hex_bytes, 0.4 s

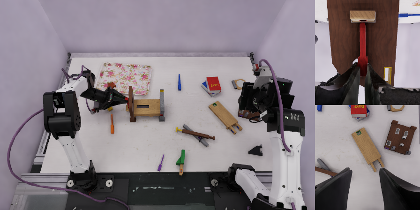R 341 660 435, -1 60 80, 100 0 1, 42. L -153 830 540, 78 62 2, -4 1 100, 14. Camera 952, 0 85 53, 100 0 0

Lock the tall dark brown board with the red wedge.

80080080080080080082782A7FF823800800800FFF
